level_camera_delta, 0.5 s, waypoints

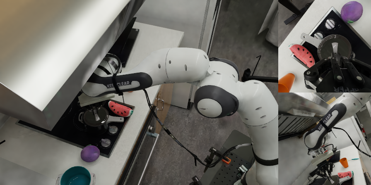R -194 939 701, 1 99 -10, -94 -2 -35, 13. Camera 1243, 0 76 65, 100 0 0

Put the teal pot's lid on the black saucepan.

R496500503500500501515
